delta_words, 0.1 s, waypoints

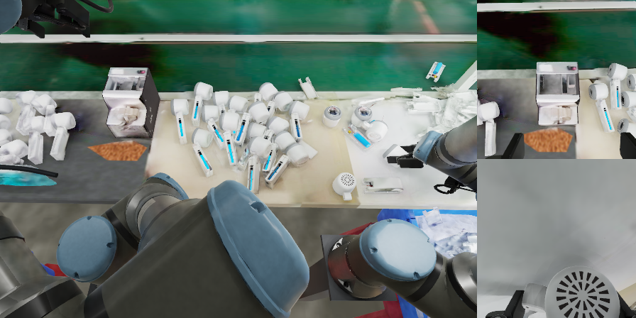R 491 731 445, -56 72 41, -75 -24 -61, 77. L -343 339 488, 3 88 48, 100 -2 -1, 88. Camera 753, 0 86 51, 100 0 0

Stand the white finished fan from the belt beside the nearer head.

R left 5 up 18 near 1 tipaway 0 close 40
